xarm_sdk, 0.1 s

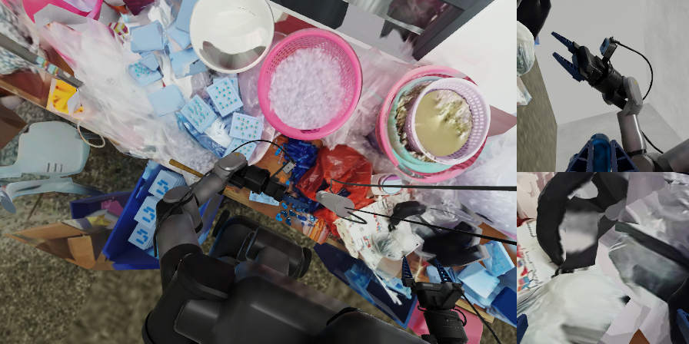R 236 -427 153, 76 27 -60, 35 -94 2, 101. L 240 24 194, -1 -98 18, -14 18 97, 11. Camera 228 191 993, 6 3 -100, 43 -90 0
right.set_servo_cartesian([236.4, -426.6, 153.1, 178.2, -53.3, 22.0])
right.set_gripper_position(850)
left.set_servo_cartesian([239.9, 23.6, 193.8, 79.4, -8.2, 1.0])
left.set_gripper_position(91)

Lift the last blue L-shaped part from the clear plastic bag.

left.set_servo_cartesian([242.9, 24.1, 196.5, 77.6, -6.7, 2.7])
left.set_gripper_position(0)
